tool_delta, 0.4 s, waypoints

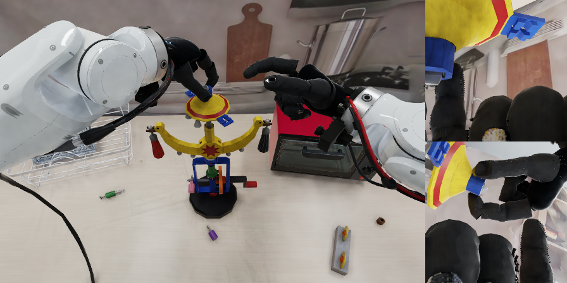R 67 217 331, -92 -34 -19, 29 -28 -91, 50, tips -22 -122 197, -13 -192 195, -4 -127 90, 6 -125 86, 10 -127 69. L -17 276 408, 49 87 -6, 15 -2 99, 18, tips -20 144 188, -17 165 179, -11 134 94, -1 132 80, 10 126 67. Camera 697, -2 72 69, 100 3 0

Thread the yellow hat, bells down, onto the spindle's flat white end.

R500500500500500500502t500500500i500500500m500500500r500500500 L506500510500500500482t500501500r500500500
